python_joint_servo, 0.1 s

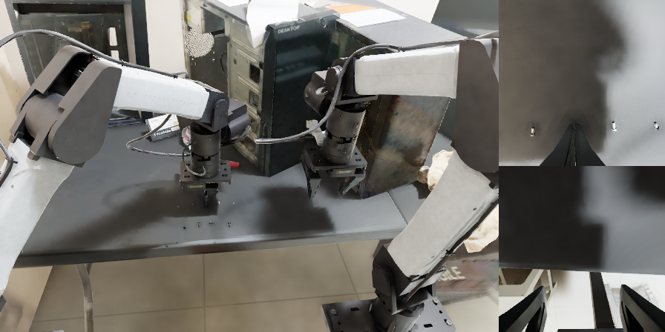R joints 13 84 59 -65 0 12, 231 -257 95, 0 0 -100, 1 -100 0, 60. L joints -48 134 107 -63 0 -48, 301 -22 13, 0 0 -100, -1 -100 0, 2. Camera -259 -1 553, 77 -15 -62, -14 -99 7
right.servo_j([0.227, 1.459, 1.027, -1.142, -0.001, 0.215])
right.gripper.move(0.060)
left.servo_j([-0.838, 2.339, 1.873, -1.107, -0.006, -0.831])
left.gripper.move(0.002)

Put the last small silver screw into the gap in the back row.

left.servo_j([-0.837, 2.351, 1.885, -1.122, -0.010, -0.830])
left.gripper.move(0.014)
